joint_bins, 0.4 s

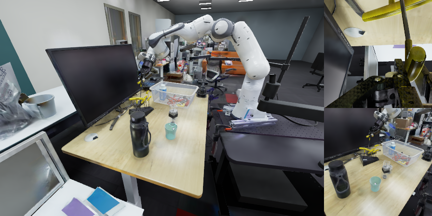R joints -24 38 17 -82 44 116 -108, 751 28 259, 21 72 -66, -96 27 -1, 15. Camera 452 903 531, 14 -87 -47, -99 -16 0

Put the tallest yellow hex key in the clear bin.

128 118 126 123 124 133 123 1
